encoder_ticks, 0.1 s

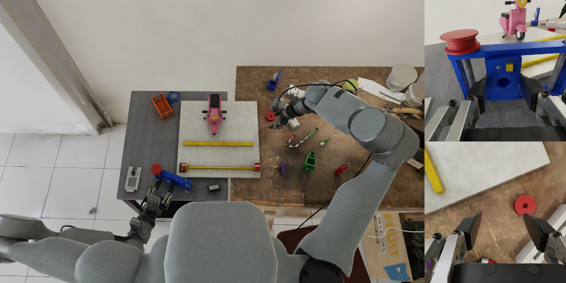R joints -130 -61 50 71 88 -7 -37, 598 -227 66, 17 31 -93, 92 -40 4, 61. L joints 15 -20 97 -119 -32 -40 -58, 347 190 57, 90 -33 -27, -35 -94 0, 40. Camera -7 4 1229, 40 2 -91, 1 -100 -1
572,1355,2614,2857,3048,1973,1622,61,2216,1818,3155,697,1686,1589,1385,40

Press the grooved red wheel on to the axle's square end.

500,1298,2620,2674,3040,1936,1500,62,2216,1818,3155,697,1686,1589,1385,0
